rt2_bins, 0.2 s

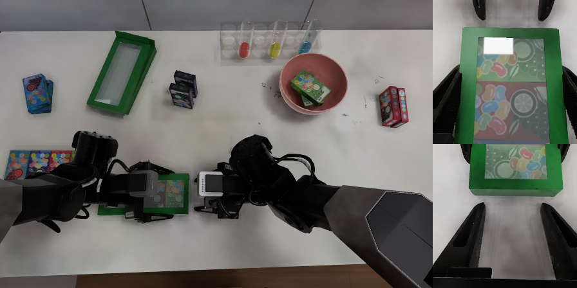R 265 46 18, 1 79 -62, 100 0 1, 52. L 268 116 13, -1 -79 -61, -100 1 0, 86. Camera 183 14 622, 30 -1 -95, -2 -100 0

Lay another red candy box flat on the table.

0 128 125 131 130 130 128 123 128 128 133 128 128 128 46
